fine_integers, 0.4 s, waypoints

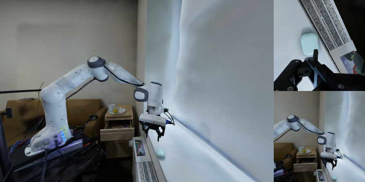R 344 -554 340, -1 2 -100, -24 97 2, 67. Camera -118 -785 702, 78 61 -13, 62 -79 2
34377,-55434,33993,3829,-31081,-295,6747

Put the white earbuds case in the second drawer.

36470,-58889,31105,4540,-31080,-70,6759
